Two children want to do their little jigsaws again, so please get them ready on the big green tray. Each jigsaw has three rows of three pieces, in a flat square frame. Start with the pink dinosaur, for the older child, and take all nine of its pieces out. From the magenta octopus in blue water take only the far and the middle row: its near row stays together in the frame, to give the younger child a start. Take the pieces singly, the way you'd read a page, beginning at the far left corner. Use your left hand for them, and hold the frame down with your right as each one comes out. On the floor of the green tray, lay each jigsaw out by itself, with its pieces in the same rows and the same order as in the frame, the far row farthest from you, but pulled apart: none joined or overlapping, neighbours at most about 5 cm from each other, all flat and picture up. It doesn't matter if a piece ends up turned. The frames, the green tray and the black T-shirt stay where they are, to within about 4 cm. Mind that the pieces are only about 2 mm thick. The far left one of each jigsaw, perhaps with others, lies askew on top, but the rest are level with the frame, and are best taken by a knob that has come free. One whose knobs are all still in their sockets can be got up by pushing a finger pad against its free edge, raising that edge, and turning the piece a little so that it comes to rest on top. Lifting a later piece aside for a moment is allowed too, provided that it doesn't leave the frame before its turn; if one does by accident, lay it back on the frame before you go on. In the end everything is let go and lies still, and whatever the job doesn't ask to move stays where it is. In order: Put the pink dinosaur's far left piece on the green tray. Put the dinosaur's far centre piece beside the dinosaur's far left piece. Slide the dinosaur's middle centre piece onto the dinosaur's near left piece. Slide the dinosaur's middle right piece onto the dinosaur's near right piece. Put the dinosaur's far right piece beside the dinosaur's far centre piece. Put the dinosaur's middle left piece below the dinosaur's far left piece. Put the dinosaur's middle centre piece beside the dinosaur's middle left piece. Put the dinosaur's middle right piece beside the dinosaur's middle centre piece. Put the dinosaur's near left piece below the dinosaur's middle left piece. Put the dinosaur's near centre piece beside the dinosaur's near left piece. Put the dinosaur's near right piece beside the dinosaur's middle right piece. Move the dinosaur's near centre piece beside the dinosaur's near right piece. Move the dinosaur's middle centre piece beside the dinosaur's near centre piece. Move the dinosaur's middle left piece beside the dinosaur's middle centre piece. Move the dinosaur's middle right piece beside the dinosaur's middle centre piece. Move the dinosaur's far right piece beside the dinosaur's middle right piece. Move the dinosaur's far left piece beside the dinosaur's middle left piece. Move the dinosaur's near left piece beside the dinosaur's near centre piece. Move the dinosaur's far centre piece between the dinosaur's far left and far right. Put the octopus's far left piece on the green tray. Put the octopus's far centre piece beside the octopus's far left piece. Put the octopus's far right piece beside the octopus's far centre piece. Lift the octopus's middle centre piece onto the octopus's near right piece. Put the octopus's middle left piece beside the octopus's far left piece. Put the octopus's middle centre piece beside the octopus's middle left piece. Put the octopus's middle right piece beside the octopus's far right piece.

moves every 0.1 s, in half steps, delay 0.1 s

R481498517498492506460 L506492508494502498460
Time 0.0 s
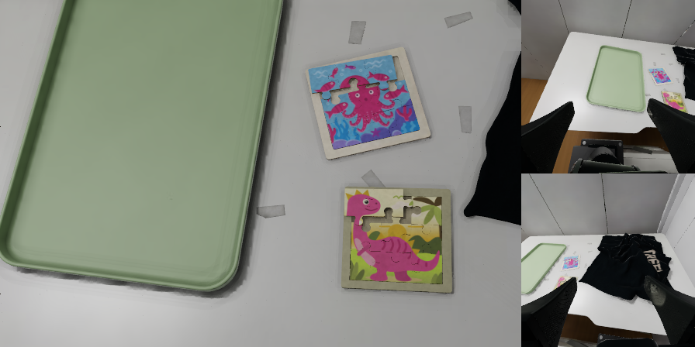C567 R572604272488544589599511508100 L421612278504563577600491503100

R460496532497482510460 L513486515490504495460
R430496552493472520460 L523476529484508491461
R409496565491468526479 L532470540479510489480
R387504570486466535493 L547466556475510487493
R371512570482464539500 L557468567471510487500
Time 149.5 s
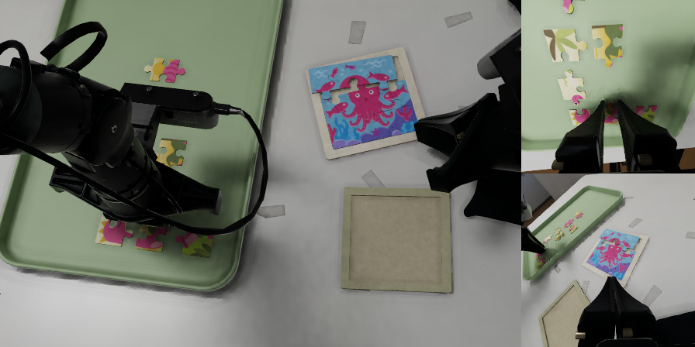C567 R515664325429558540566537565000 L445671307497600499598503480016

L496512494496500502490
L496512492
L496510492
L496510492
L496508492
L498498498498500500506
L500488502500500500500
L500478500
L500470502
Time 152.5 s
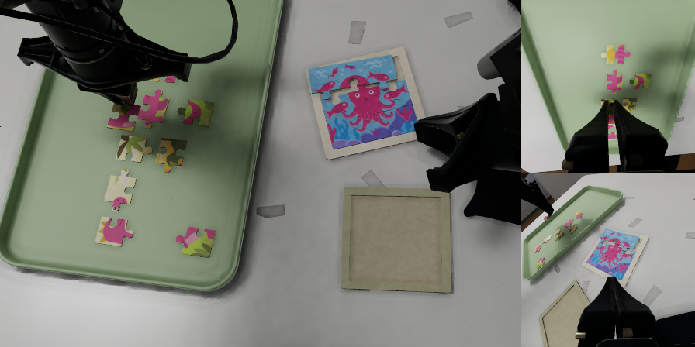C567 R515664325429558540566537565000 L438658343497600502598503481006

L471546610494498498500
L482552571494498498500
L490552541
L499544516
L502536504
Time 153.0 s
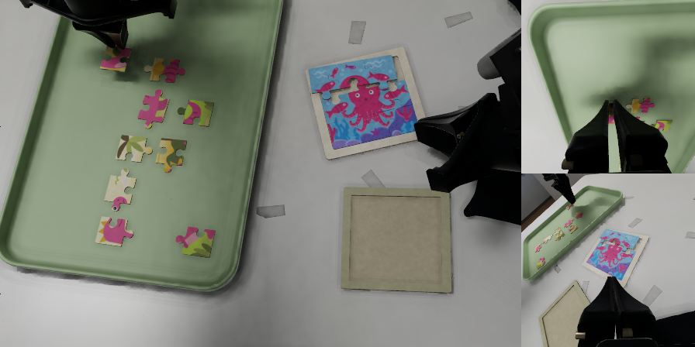C567 R515664325429558540566537565000 L433667358497600500598503482006

L504524500
L504514502
L504510502
L504510502
L506510502
L506510500
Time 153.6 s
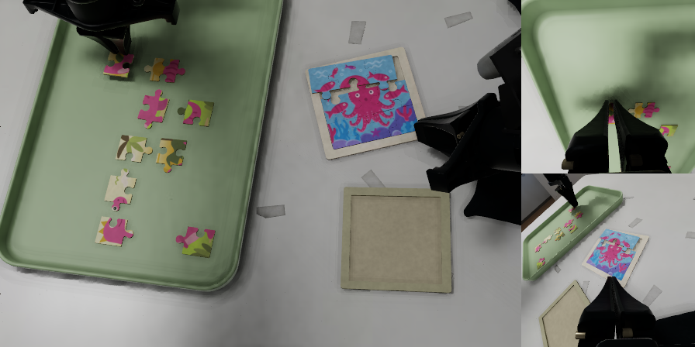C567 R515664325429558540566537565000 L433669358497600498598503482006

L504508500
L502504502
hold
hold
hold
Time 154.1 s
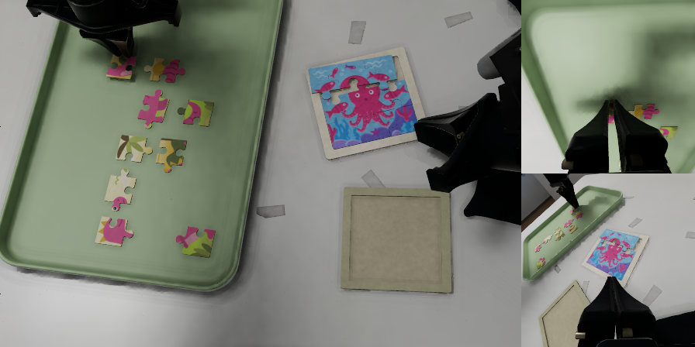C567 R515664325429558540566537565000 L433670358498600498598502483006

hold
hold
L500500500500500500514
L500500500500500500509
hold
hold
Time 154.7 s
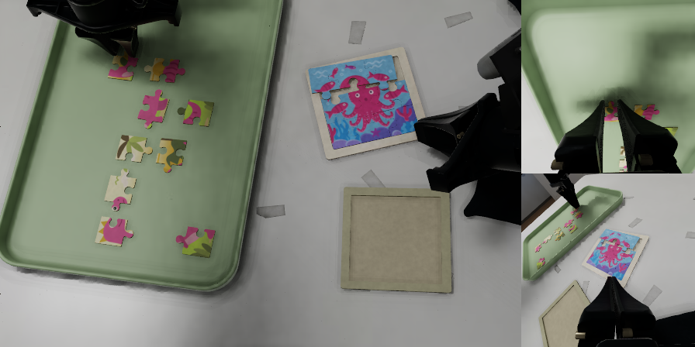C567 R515664325429558540566537565000 L433670358498600498598502483015

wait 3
L500486498
L502470494
L508452470
L515434447
L529448406496502502500
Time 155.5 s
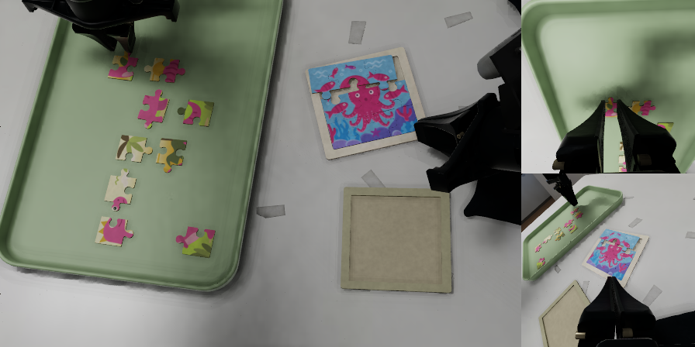C567 R515664325429558540566537565000 L434664356498600500598502482015

L540466380492502502500
L543494366490500504500
L543512368492500504500
L536524388494500504500
L529530408
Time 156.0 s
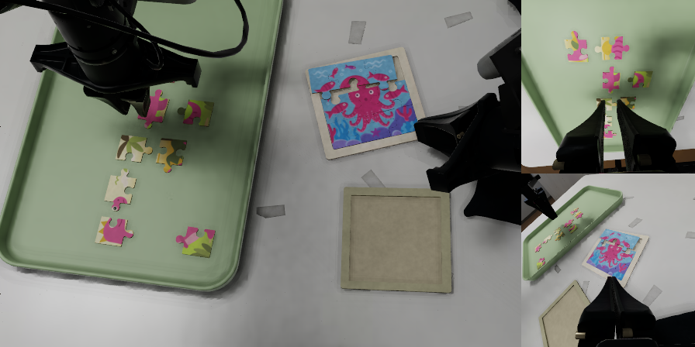C567 R515664325429558540566537565000 L442662329496600492598503481015

L521526439502500502500
L514522457508500500500
L509516476512500497500
L505512484514500495500
L504504492510500498500
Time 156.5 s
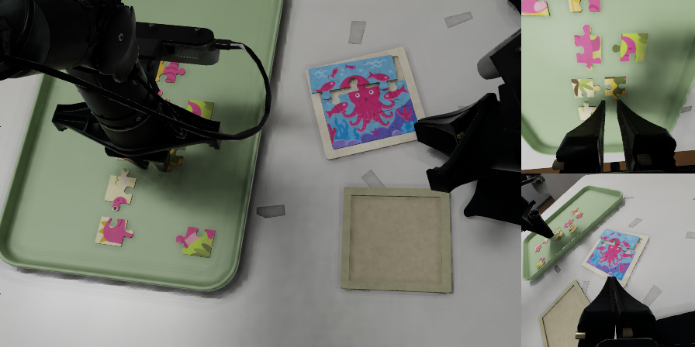C567 R515664325429558540566537565000 L445667321497600496598502481015

L502500494
L502496496
L500496494
L500496494
L500496494
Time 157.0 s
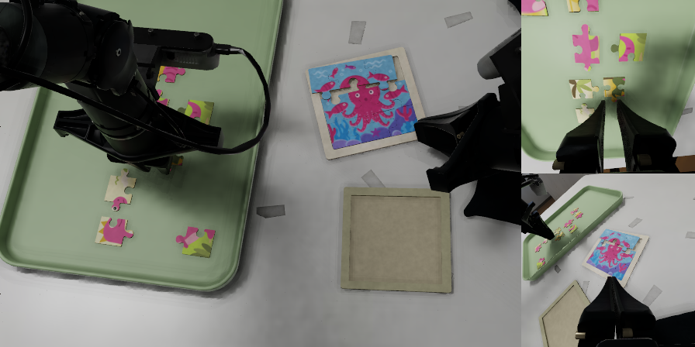C567 R515664325429558540566537565000 L446668321498600499598502482015

L500498494
L500500496
hold
hold
hold
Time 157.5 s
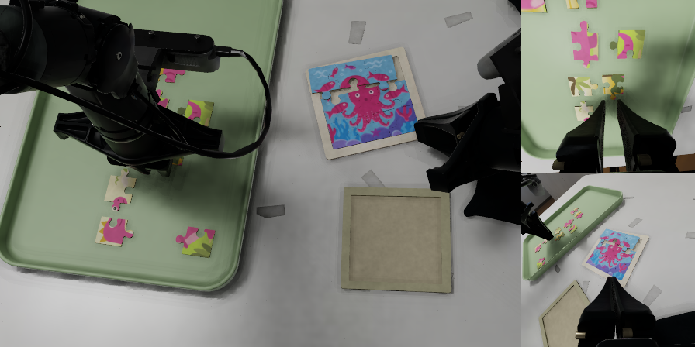C567 R515664325429558540566537565000 L446667320497600499598502481015

L502504498
L504508494
L504512494
L504512494
L502516496
L500520496
L498522492496500502500
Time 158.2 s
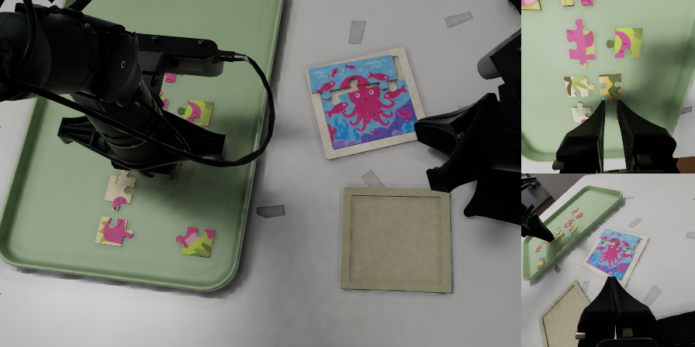C567 R515664325429558540566537565000 L447669319498600500598502481015

L495524488492500502500
L496520490492500502500
L498514492
L498510494496500502491
L498510494496500502491
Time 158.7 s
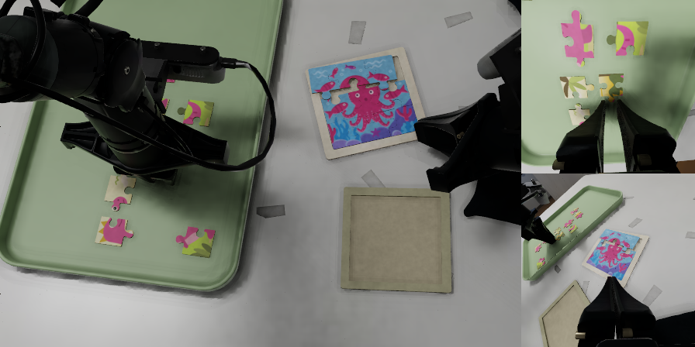C567 R515664325429558540566537565000 L447671319497600499598502481008

L496510496
L496510496
L496510496
L498510496
L498498500498500500506
L500488504502500500500
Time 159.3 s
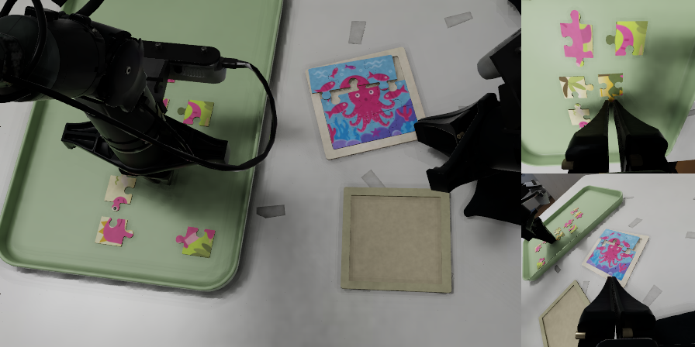C567 R515664325429558540566537565000 L447670319497600499598503481006

L500478504
L500470506
L500470506
L502476506
L502482508
L502484508
L502484508
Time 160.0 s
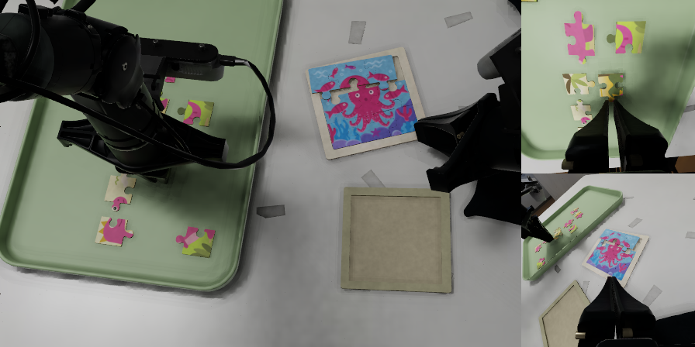C567 R515664325429558540566537565000 L446669318497600498598503481006

L502484508
L502488508
L502492506
L502496502
hold
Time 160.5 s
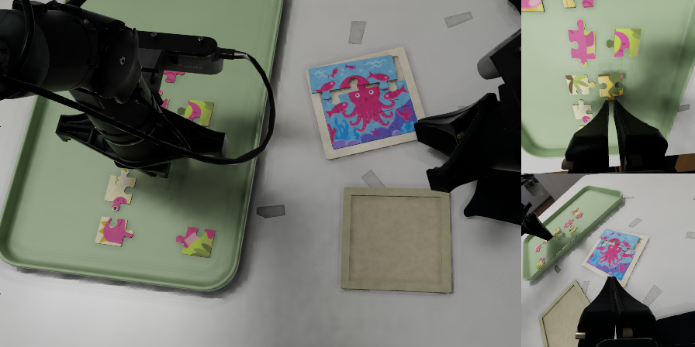C567 R515664325429558540566537565000 L447667319497600500598503481006

hold
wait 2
L504484510
L507466522
L521454559
L532454588
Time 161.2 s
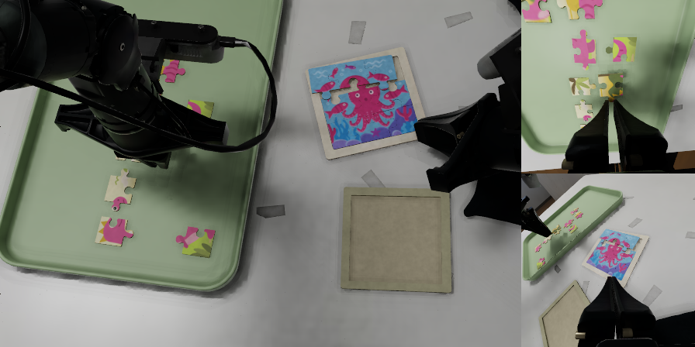C567 R515664325429558540566537565000 L448662324497600501598503482006

L537490602
L535530598
L521556565494502500500
L510562534494502500500
L501552512
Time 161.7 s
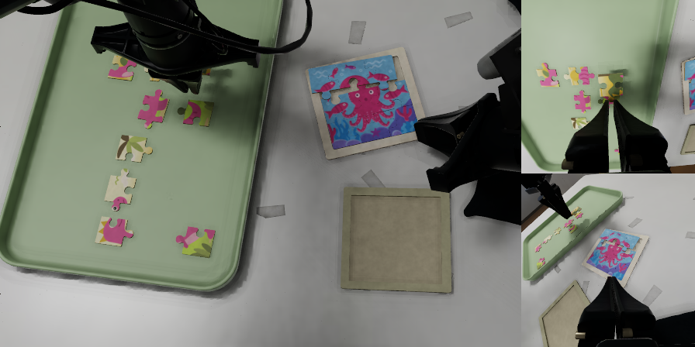C567 R515664325429558540566537565000 L455665341497600500598503481006

L500540506
L500526508
L500516508
L500510508
L500510506
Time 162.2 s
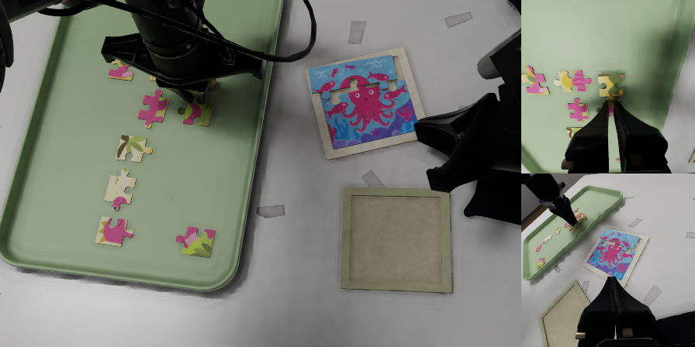C567 R515664325429558540566537565000 L455669341496600498598503480006

L500510506
L500510506
L500508504
L500504502
hold
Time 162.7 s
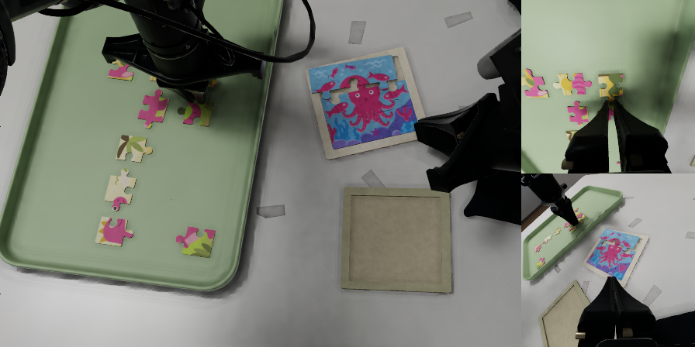C567 R515664325429558540566537565000 L455670342497600499598503480006

hold
hold
L500500500500500500514
L500500500500500500509
hold
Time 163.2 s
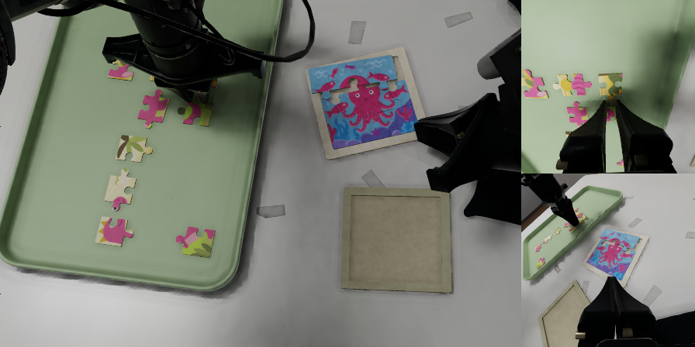C567 R515664325429558540566537565000 L455670342497600499598502481017

hold
hold
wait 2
L498496500500482502500
L498492500498464502500
L492484492498432502500
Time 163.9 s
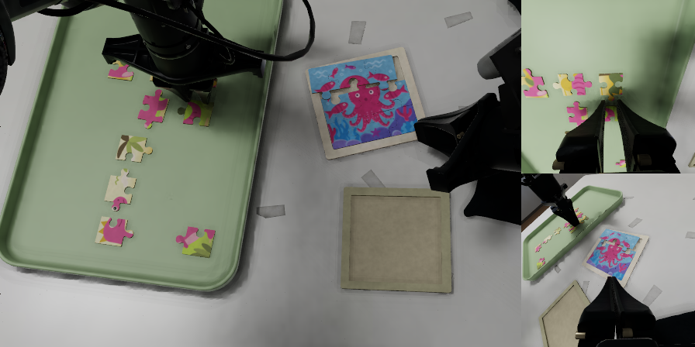C567 R515664325429558540566537565000 L455670342497600499599502488015

L483476485498410504500
L466474470496396504500
L452476454496390504500
L443484447494390504500
L443490447496390504500
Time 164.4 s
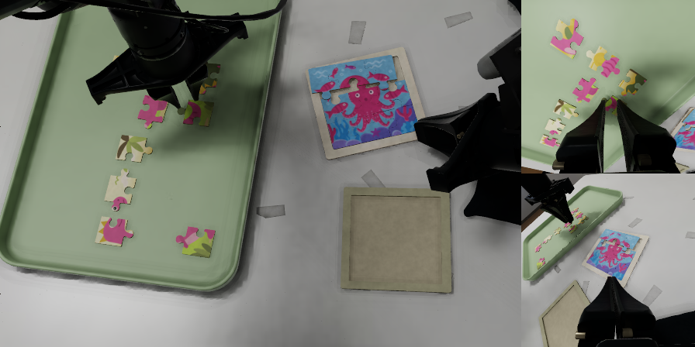C567 R515664325429558540566537565000 L450666337496600496584505554015

L454494456496390504500
L462496464498390504500
L475496473500404504500
L481496479500418502500
L493502480502448500500
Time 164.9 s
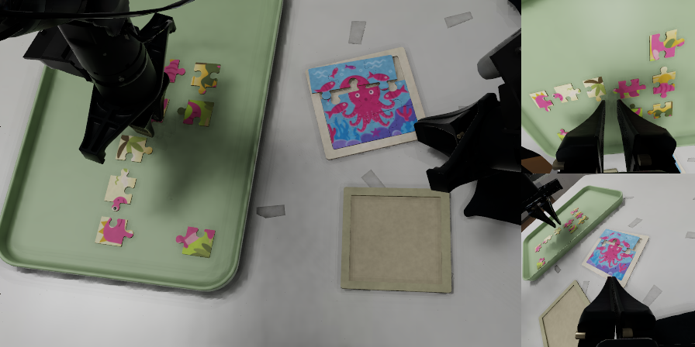C567 R515664325429558540566537565000 L444666330497600493529508595015

L501508478504474500500
L505510478506490500500
L505508482508496498500
L505502486
L503498490
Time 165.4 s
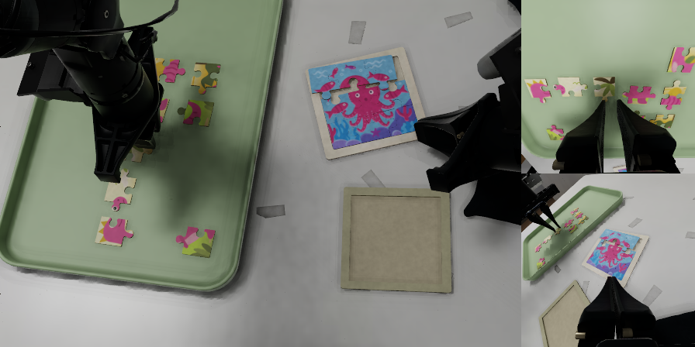C567 R515664325429558540566537565000 L444668328499600496517504598015

L504496492
L504496492
L503496490
L502496492
L500498494
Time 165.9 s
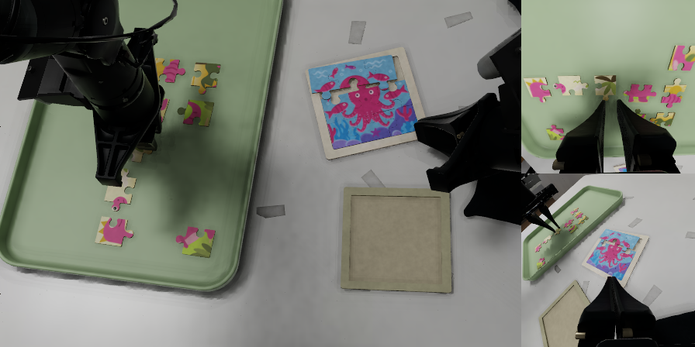C567 R515664325429558540566537565000 L444667327499600497517503598015

hold
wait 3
L502504498
L504508496
L504512494
L504512496
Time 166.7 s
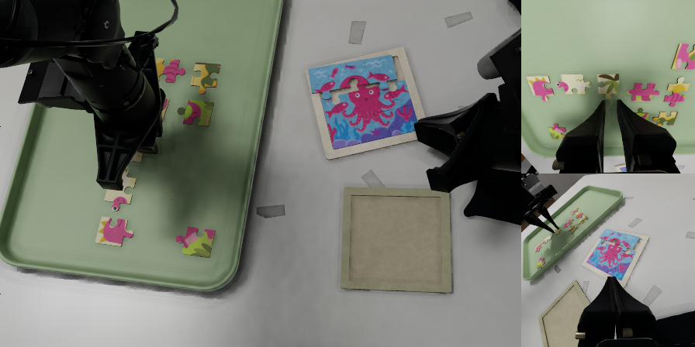C567 R515664325429558540566537565000 L445668326499600497517503598015

L502516498
L502518498
L500524494496500502500
L498526490492500502500
L496520492494500502500
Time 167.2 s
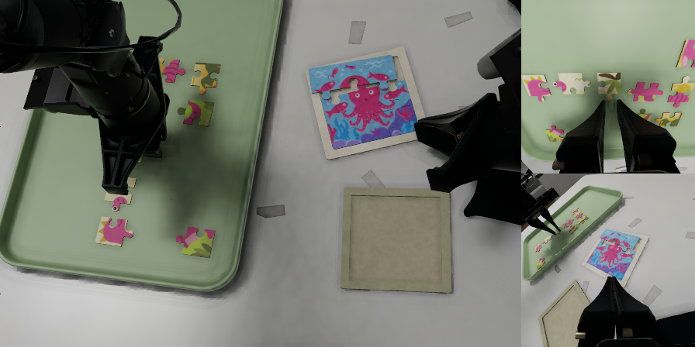C567 R515664325429558540566537565000 L445670326499600496517504598015

L496514496
L498510498498500502491
L498510498498500502491
L498510498
L498510498
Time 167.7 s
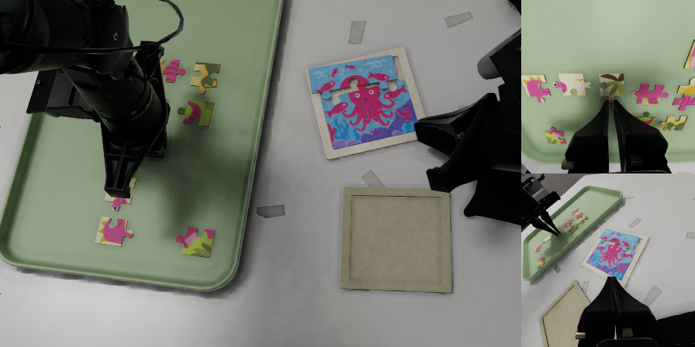C567 R515664325429558540566537565000 L445671326499600496516504599006

L498508498
L498508498
L498496502500502500506
L500486506
L500476506
L500468508
L500470506
L500474508
L500478510
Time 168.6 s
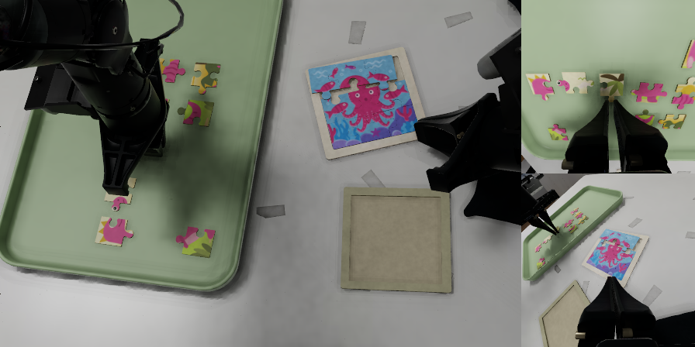C567 R515664325429558540566537565000 L445669325498600495516506599006

L500480510
L500480510506500498500
L500486508
L500492504
hold
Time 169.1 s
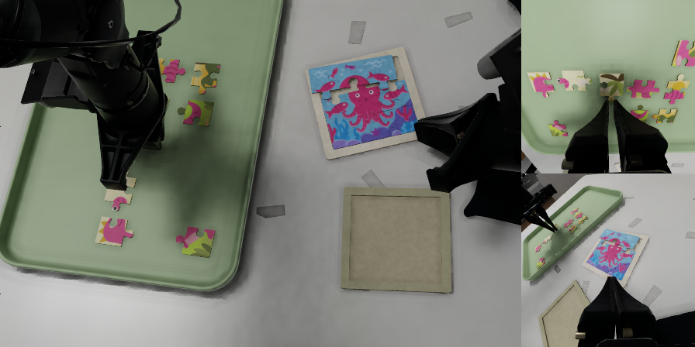C567 R515664325429558540566537565000 L445667326499600497517503599006

hold
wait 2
L507486512
L515472523
L537460554
L554456577
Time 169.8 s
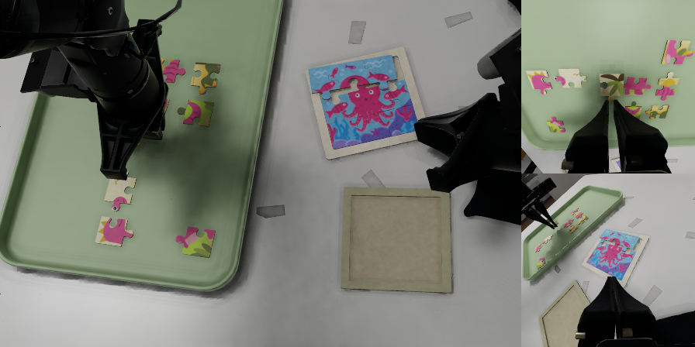C567 R515664325429558540566537565000 L447662331499600498517502599006

L575472602
L586492616
L581522608494498502500
L573546593494498502500
L547558558494498502500
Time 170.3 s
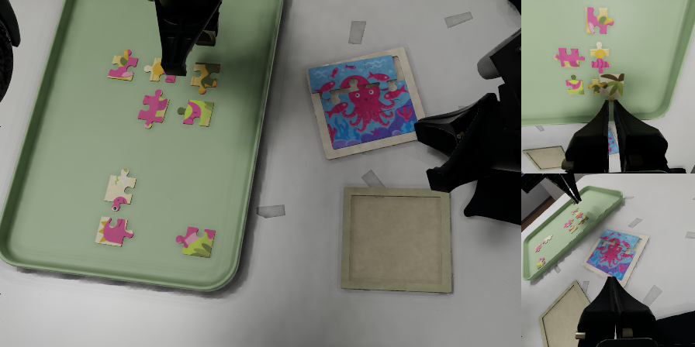C567 R515664325429558540566537565000 L464661356500600499517501599006

L530558531494498502500
L514548509
L508538502
L508524498
L508514500
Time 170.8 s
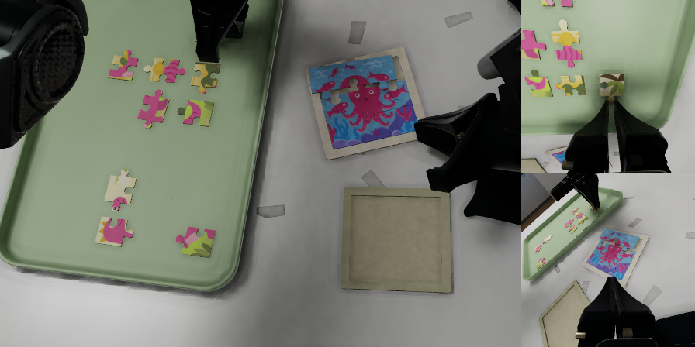C567 R515664325429558540566537565000 L466669360499600496516504599006

L508510502
L508508502
L508508502
L508508502
L506508502
L504506500
hold
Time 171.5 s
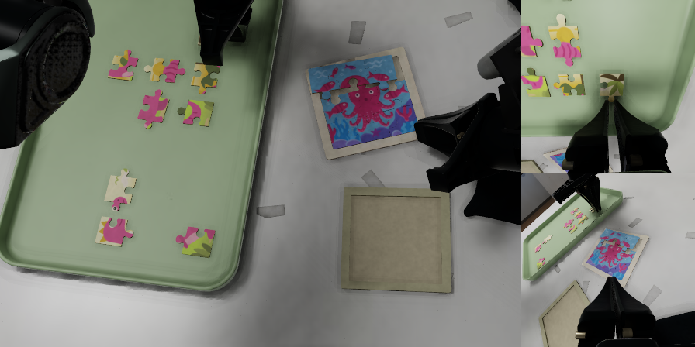C567 R515664325429558540566537565000 L467670359498600496516504599006

hold
hold
L500500500500500500514
L500500500500500500509
hold
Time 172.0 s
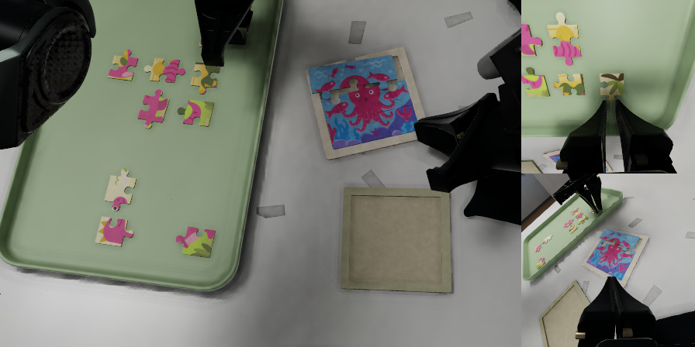C567 R515664325429558540566537565000 L467670359498600496516504599016

hold
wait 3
L496484494
L494468490
L478452459
L463442434
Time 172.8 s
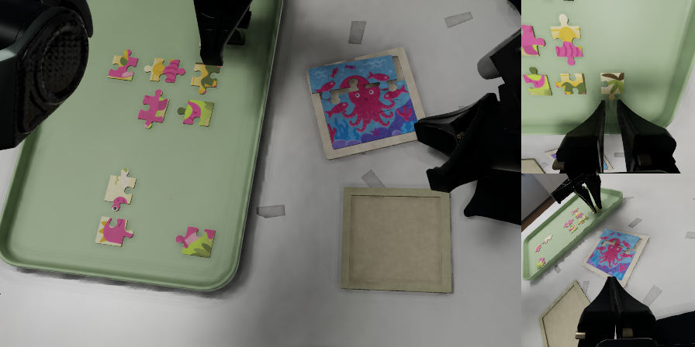C567 R515664325429558540566537565000 L466667358499600496516504599015

L443452401
L430464381
L423484370500500500500
L421496366498500502500
L425508366496502502500
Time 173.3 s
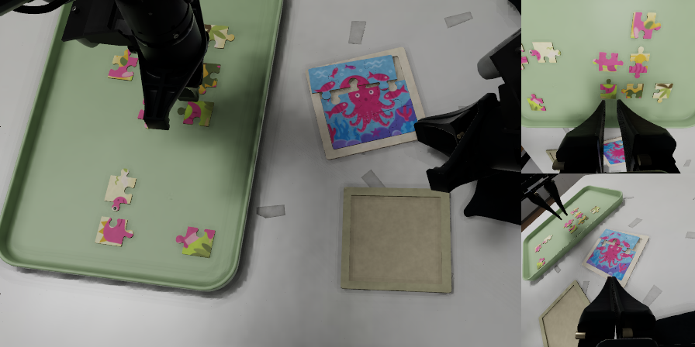C567 R515664325429558540566537565000 L453660332498600494515507599015

L429516363494502502500
L440524381
L451528398496502502500
L468526429502502500500
L482522451506502498500
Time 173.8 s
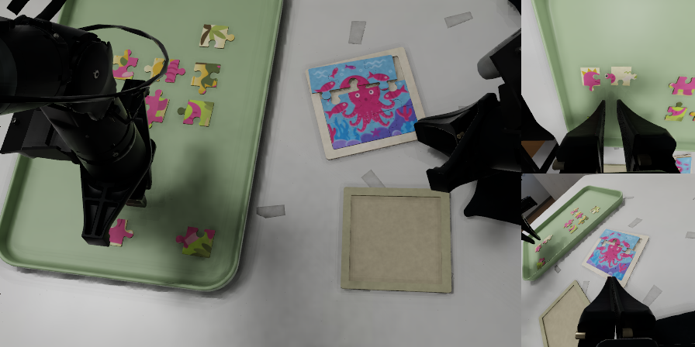C567 R515664325429558540566537565000 L442665307496599490516511598015

L491516470512502495500
L495514482514500495500
L498508490510500496500
L500502494
L500498496
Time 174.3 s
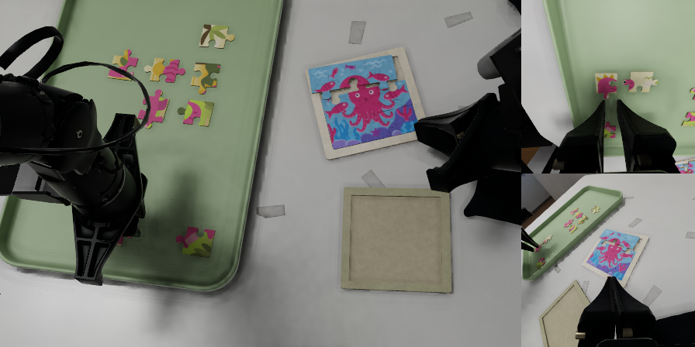C567 R515664325429558540566537565000 L441668304499600497516503599015

L498498494
L498498492
L498500492
L498500494
L498500496
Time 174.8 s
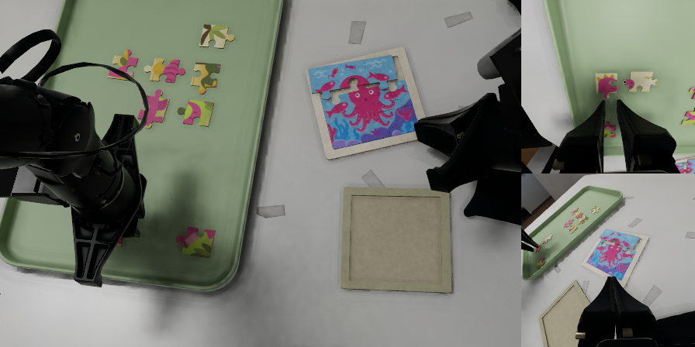C567 R515664325429558540566537565000 L441668304499600497516503599015

hold
hold
hold
L500504498
L502510498
L502512496
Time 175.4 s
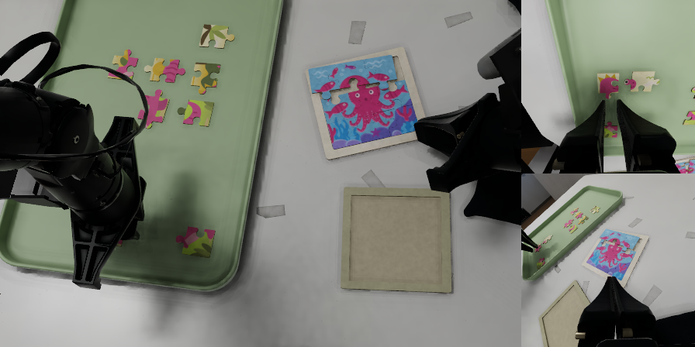C567 R515664325429558540566537565000 L441668303499600497517503599015

L504514496
L502518494
L502520496
L500522492496500502500
L499522488494500504500
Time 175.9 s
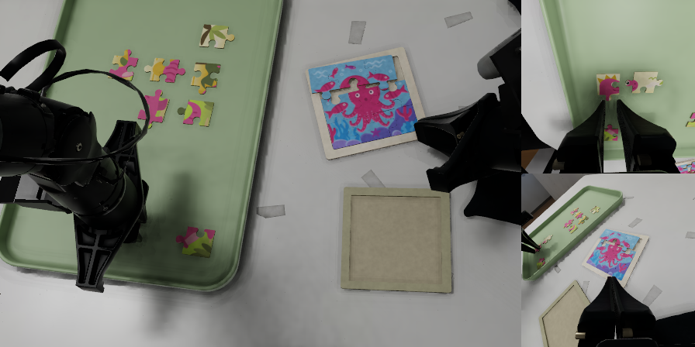C567 R515664325429558540566537565000 L441670303499600498517502599015

L499516488494500502500
L498512492
L498510492496500502491
L498510492496500502491
L498510490494500502500
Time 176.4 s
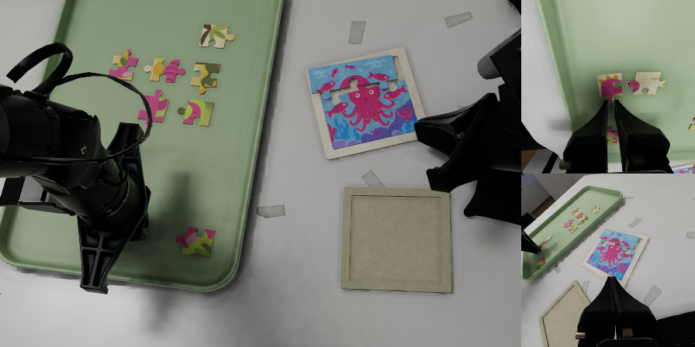C567 R515664325429558540566537565000 L441671303499600498516502599006

L498510490494502502500
L498510490494502502500
L498510492
L500500496498500502506
L500488500500500500500
L500480500
L500470500
L502474502
L504482506
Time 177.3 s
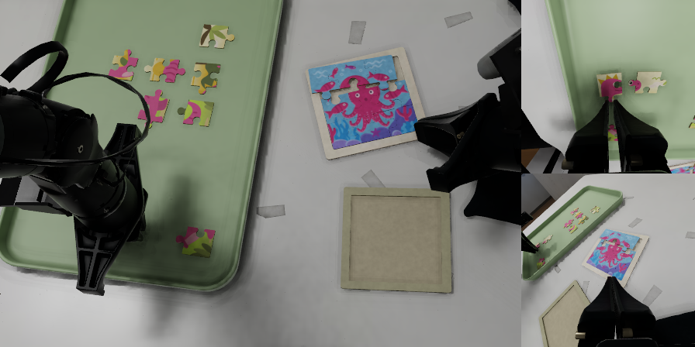C567 R515664325429558540566537565000 L441669302499600496516504599006

L504486510
L505488512
L505488512
L505488512
L504492510
